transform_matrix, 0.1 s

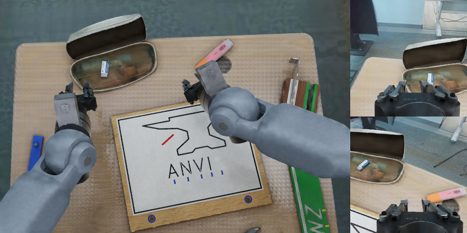R 572 -7 90, 55 24 -80, 44 -90 3, 29. L 566 266 102, 74 7 -67, 9 -100 0, 29. Camera 110 50 1324, 28 -1 -96, -4 -100 0
right matrix: 0.711 0.441 0.547 0.572 0.370 -0.897 0.242 -0.007 0.597 0.031 -0.801 0.090; gripper: 0.029
left matrix: 0.665 0.090 0.741 0.566 0.060 -0.996 0.067 0.266 0.744 0.000 -0.668 0.102; gripper: 0.029

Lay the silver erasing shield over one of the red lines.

right matrix: 0.727 0.389 0.566 0.567 0.324 -0.921 0.216 -0.025 0.606 0.026 -0.795 0.098; gripper: 0.030
left gripper: 0.030
